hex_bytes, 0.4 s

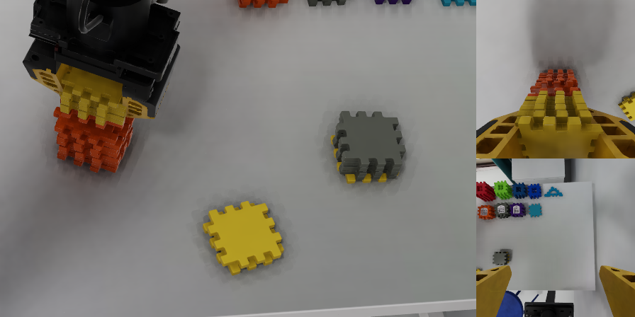R 481 419 602, -8 89 45, 99 2 15, 94. L 17 651 510, 2 100 3, 96 -1 -27, 44. Camera 721, 16 81 57, 98 -19 0

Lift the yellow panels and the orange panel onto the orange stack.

8008008008008008000007FA8037FE7FC80880097A
